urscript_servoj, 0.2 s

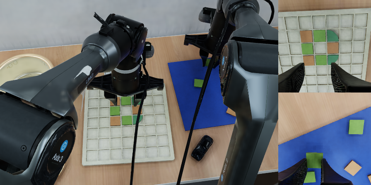R joints -17 122 -92 0 65 9, 410 -254 46, 2 0 -100, -38 -93 -1, 24. L joints -33 104 -73 2 67 -26, 293 -10 84, -1 3 -100, -10 -99 -3, 42. Camera -31 -5 655, 51 -6 -86, -11 -99 0
servoj([-0.2934, 2.1241, -1.6083, 0.0040, 1.1343, 0.1512]) # right
rq_move(194) # right
servoj([-0.5674, 1.8185, -1.2803, 0.0376, 1.1619, -0.4590]) # left
rq_move(148) # left

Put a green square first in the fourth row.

servoj([-0.2324, 2.0451, -1.5072, -0.0067, 1.1457, 0.1838]) # right
rq_move(209) # right
servoj([-0.4659, 1.7643, -1.2892, 0.0439, 1.1745, -0.4387]) # left
rq_move(146) # left
